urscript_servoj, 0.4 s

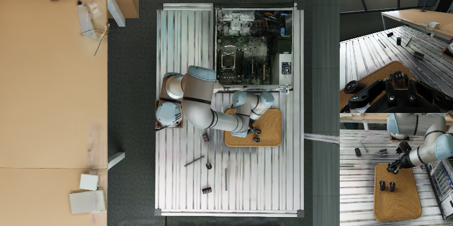R joints 80 -74 126 -122 -127 302, 372 -91 48, -36 -54 -76, -82 57 -2, 41. Camera 52 -37 2010, -2 2 -100, 100 1 -2
servoj([1.3974, -1.2846, 2.1974, -2.1346, -2.2100, 5.2733])
rq_move(136)

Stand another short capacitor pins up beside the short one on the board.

servoj([1.3910, -1.3235, 2.1940, -2.0963, -2.2119, 5.2656])
rq_move(138)
